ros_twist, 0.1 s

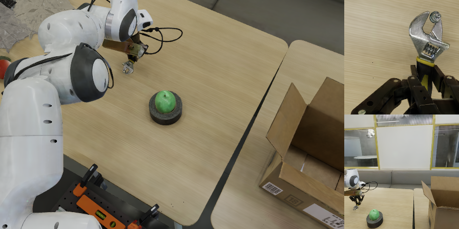R 679 320 66, 0 0 -100, -24 97 0, 28. Camera 86 -244 1089, 39 25 -88, 54 -84 0

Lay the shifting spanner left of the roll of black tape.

twist: {linear: {x: 0.000, y: 0.000, z: 0.000}, angular: {x: 0.02, y: 0.02, z: 0.19}}
gripper: {position: 0.000}
